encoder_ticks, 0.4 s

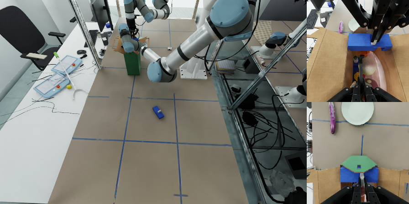R joints 53 -32 86 -110 126 135, 613 -109 290, -1 5 -100, -100 -4 1, 10. L joints -50 -148 -66 -122 -134 16, 640 -8 226, 3 -46 -89, -100 -5 -1, 8. Camera 388 1115 996, 1 -56 -83, -100 -3 1
2654,1680,3025,793,3478,3588,10,1483,361,1302,661,520,2225,8

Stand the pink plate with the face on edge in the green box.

2651,1675,3021,803,3475,3591,0,1483,361,1302,661,520,2225,0
